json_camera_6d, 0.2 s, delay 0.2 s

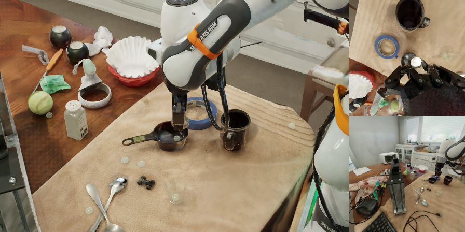R 12 10 1427, -1 73 69, -6 69 -73, 44. Camera 1084, 0 -73 -68
{"arm": {"position": [0.012, 0.010, 1.427], "rotation": [0.998, 0.049, -0.039, -0.062, 0.686, -0.725], "gripper": 0.044}}

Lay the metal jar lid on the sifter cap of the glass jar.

{"arm": {"position": [-0.117, -0.032, 1.446], "rotation": [0.997, 0.047, -0.056, -0.073, 0.679, -0.731], "gripper": 0.003}}
